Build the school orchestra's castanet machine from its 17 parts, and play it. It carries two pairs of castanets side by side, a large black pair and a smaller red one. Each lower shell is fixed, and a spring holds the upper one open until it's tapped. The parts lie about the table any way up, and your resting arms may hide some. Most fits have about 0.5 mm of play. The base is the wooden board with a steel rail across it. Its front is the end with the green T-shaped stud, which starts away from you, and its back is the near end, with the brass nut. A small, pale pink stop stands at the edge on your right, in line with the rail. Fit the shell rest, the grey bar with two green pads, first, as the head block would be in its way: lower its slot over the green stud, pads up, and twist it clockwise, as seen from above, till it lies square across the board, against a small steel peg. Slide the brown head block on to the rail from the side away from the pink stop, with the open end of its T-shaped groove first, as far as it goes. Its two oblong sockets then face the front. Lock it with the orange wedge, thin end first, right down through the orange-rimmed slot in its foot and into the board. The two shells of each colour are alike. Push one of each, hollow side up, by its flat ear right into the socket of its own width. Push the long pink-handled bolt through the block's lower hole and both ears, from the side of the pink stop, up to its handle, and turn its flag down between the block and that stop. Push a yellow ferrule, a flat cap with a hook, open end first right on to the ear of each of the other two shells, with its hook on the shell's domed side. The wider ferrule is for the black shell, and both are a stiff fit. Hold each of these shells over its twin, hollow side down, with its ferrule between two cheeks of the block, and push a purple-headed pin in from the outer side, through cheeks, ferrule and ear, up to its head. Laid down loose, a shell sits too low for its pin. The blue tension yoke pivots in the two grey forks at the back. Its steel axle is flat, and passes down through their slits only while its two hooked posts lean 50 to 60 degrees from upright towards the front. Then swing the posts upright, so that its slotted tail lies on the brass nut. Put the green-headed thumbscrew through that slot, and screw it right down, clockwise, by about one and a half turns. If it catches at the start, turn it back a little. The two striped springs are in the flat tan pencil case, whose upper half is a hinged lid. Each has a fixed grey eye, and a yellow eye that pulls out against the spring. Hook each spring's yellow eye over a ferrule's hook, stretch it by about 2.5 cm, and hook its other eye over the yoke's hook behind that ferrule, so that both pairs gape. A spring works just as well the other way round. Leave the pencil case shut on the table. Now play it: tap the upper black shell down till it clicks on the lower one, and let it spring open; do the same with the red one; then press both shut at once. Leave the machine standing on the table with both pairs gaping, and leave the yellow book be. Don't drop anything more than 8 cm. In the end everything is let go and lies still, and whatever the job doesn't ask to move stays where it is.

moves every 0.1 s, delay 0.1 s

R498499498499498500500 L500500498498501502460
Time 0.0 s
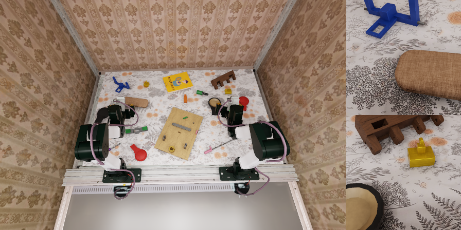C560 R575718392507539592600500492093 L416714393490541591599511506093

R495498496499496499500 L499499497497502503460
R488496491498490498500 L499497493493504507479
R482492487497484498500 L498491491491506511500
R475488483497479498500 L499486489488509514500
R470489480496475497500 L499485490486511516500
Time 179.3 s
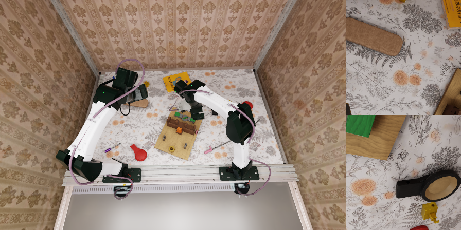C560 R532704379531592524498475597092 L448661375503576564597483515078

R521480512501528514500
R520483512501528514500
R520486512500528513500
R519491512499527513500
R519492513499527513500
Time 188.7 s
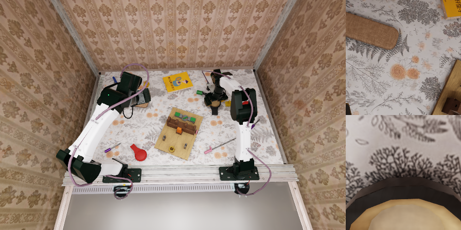C560 R560737405498600499595502531080 L453667372506578563598485509078

R489475497500502501490 L523510492514506501500
R482475494500504501490 L524511493515506501500
R477474491499506501490 L527515491515507502500
R479474492500504501490 L519507496514504500500
R471473491501506502490 L519506497514503499500
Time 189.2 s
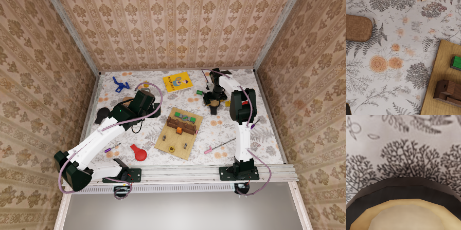C560 R558734404498600497596502526080 L465678364513573567599489492078

R466473489501509503490 L521507496515504498500
R460471487501511503490 L526513491515506499500
R466470489501509503490 L519508495513504499500
R467469489501510503490 L520506496514503498500
R468467490502512503490 L523506495515504496500
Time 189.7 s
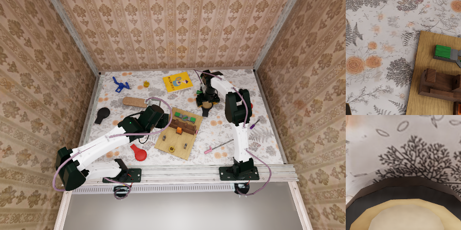C560 R545733399496600495598505518080 L474686359520566572598492480078

R464468488502513503490 L528513490515506497500
R472469490502510503490 L520507494512504497500
R474469489502508503490 L521506496513503496500
R479470489503507502490 L524509495513504496500
R480470488503507502490 L529520490513506498500
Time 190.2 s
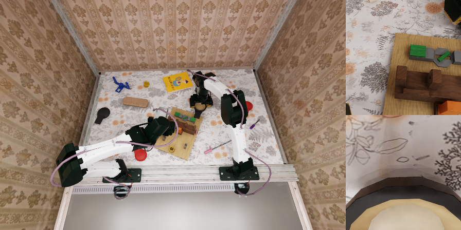C560 R535732395494600493600506505080 L484693354529557577595492470078

R485471490504505501490 L522514494511504499500
R487473488503503501490 L523511495512504497500
R488477484503501500490 L525509494512504495500
R487480480 L529517489512506496500
R486481480 L522512492510504497500
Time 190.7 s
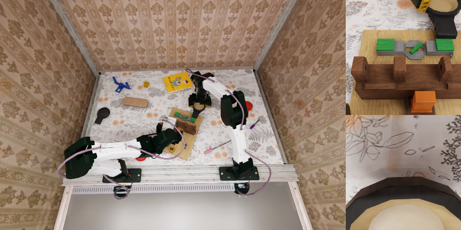C560 R533730395495600497600505498080 L494703349538551577591495459078

R485484477 L520508494510503495500
R484486474498497501490 L519503496510502494500
R484487472497497501490 L518506494510502495500
R483488470496497501490 L514507494509502496500
R483489469495497502490 L511503496508501496500
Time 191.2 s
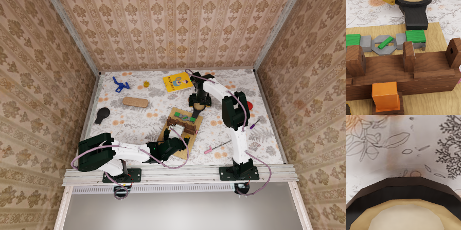C560 R533729395497600503600503497080 L503710344545545577587496452078

R483490469494497502490 L506499499506500496500
R482492467493497502490 L505498500506500497500
R482493465493497502490 L503500499505500498500
R481493463492497502490 L503504497505500500500
R481493461492496502490 L502506497505500500500
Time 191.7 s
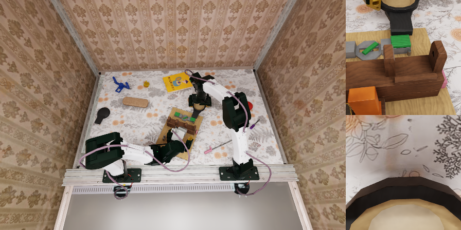C560 R534728395499600507600501496080 L507711343549540578586494449078

R480494460491496502490 L501505498504499500500
R480496458490496503490 L499503499504499500500
R480497457489496503490 L497500500504498500500
R480498457488496503490 L496500500503498500500
R480498457487496503490 L495501501503498501500
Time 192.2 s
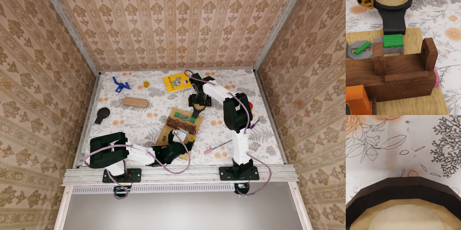C560 R534728395500599511600500496080 L509712342550538578585494448078

R480499457486495503490 L495502501503498502500
R480499457486495503490 L495502501503498502500
R480499457486495503490 L495502500503499502500
R480499457486495503490 L495503500502499502500
R480499457486496503490 L495503500502499502500
R480499457486496504490 L495503500502499502500
R480499457486495504490 L495503500502499502500
R480499457486495504490 L495502500502499502500
R480499457486495504490 L495503500502499502500
R480499457486495504490 L496502500
R480499457486495504490 L497501501
R480499457486495504490 L497501501
R480499457486495504490 L497501501
R480499457486495504490 L497501501
R480499457486495504490 L497501501
R479499457486495504490 L497501500
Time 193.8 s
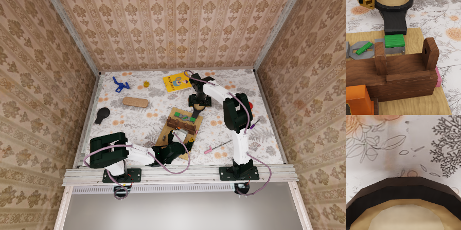C560 R534727395500599511600500496080 L508713342550537578585496448078

R479499457486495504490 L498501500
R480499457486495504490
R480499457486495504490
R500500500500500500490 L500500500
hold
R498500498
R497500498
R491500486496498501490
R482499466489496503490
R478498455486495504490
R479498456486495504490
R480498457486496504490
R480499457486496504490
R480499457486496504490
R480499457486496504490
R480499457486496504490
R480499457486496504490
R480499457486496504490
R480499457486496504490
R480499457486496504490
R480499457486496504490
R480499457486496504490
R480499457486496504490
R480499457486496504490
R500500500500500500490
hold
R498500498
R498500498
R492500487496498501490
R482499466489496503490
R478498455486495504490
R479499456486495504490
R480499457486496504490
R480499457486496504490
R480499457486496504490
R480499457486496504490
R480499457486496504490
R480499457486496504490
R480499457486496504490
R480499457486495504490
R480499457486495504490
R480499457486496504490
R480499457486495504490
R480499457486496504490
R480499457486496504490
R500500500500500500490
hold
R498500498
R498500498
R498500498
R499500500
R500500500
hold
hold
R498500499
R498500499
hold
hold
L500500499
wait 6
R499499499
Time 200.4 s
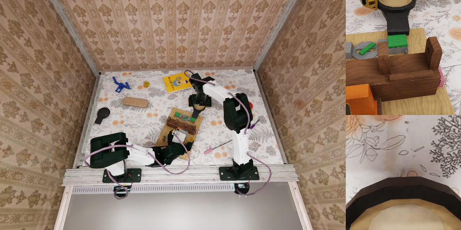C560 R534728395500599511600500496080 L508713342549537579586497448078

R499499498
R498499495
R497500492498499500490
R496500490
R494500488497499500490
R493500485497498500490
R492500483496498500490
R491500480495498500490
R490500478495498500490
R489500476494497501490
R488501473493497501490
R487501471493497501490
R486501468492497501490
R485500466491497501490
R485500463490496501490
R484500460489496502490
R483500458488496502490
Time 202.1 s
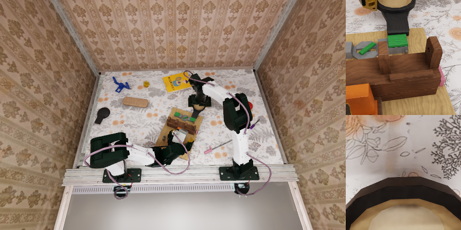C560 R533728395501599513600499496080 L508713342549537579586497448078

R482500455487496502490
R481501453487496503490
R480501451486496503490
R479502449485496504490
R479502448484496504490
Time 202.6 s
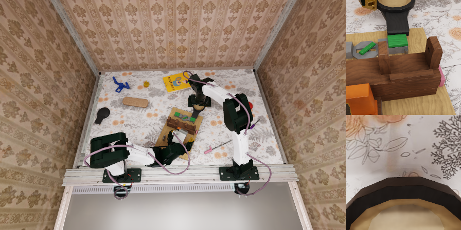C560 R533727395502599515600498497080 L508713342549537579586497448078

R478503447483496504490
R478503446483496504490
R478503445483497504490
R478504445483497505490
R479504446482497505490
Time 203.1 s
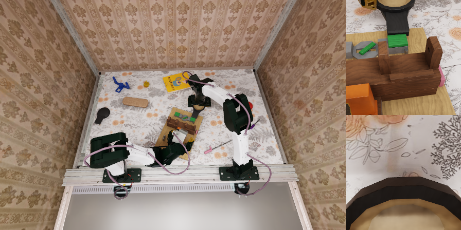C560 R533727395503599516600497497080 L508713342549537579586497448078

R479504446482497505490
R479505445481497505490
R479505446481497505490
R479505446481497505490
R478505446481497505490
R478505446481497505490
R479505446481497505490
R478505446481497505490
R479505446481497505490
R479505446481497505490
R478505446481497505490
R500500500500500500490
hold
R498500498
R497500497
R498500498
R499500499
R500500500
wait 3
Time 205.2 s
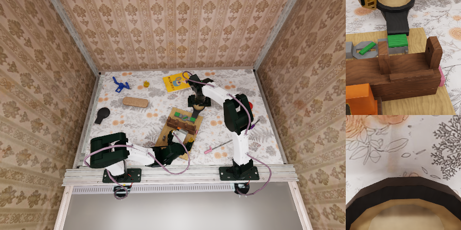C560 R533727395503599517600497498080 L508713342549537579586497448078

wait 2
R495500488497500501490
R491500479494499501490
R489501472492499502490
R489501472492499502490
R487502467490498502490
R485502462488498502490
R484502459487498503490
R482502456487498503490
R481503453486497503490
R480503451485497503490
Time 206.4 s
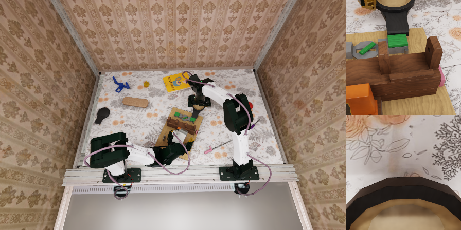C560 R533727395503599517600497498080 L508713342549537579586497448078

R480503448484497504490
R479504445482497505490
R479504445482497505490
R479504445482497505490
R479504445482497505490
R479504445482497505490
R479504445482497505490
R479505445482497505490
R479504445482498505490
R479505445482498505490
R479505445482498505490
R479505445482498505490
R479505445482498505490
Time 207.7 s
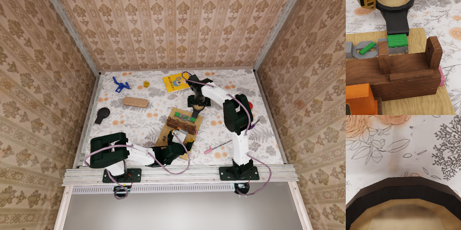C560 R533727395504598518600496499080 L508713342549537579586497448078

R479505445482498505490
R479505445482498506490
R479505445481498506490
R500500500500500500490
hold
R498500498
R498500497
R498500498
R499500499
R500500500
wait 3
